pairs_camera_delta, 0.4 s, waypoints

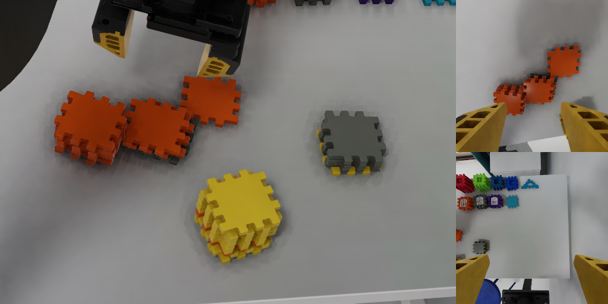R 392 -208 757, -25 12 96, 97 -1 25, 94. L -52 -82 833, -20 52 83, 97 24 8, 59. Camera 721, 19 -56 -81

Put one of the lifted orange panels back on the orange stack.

R: position x=+0 y=+0 z=+0 rotation rx=+0.1 ry=+0.0 rz=+0.0 | L: position x=+28 y=+7 z=+22 rotation rx=-2.1 ry=+0.4 rz=-0.3 grip=+19
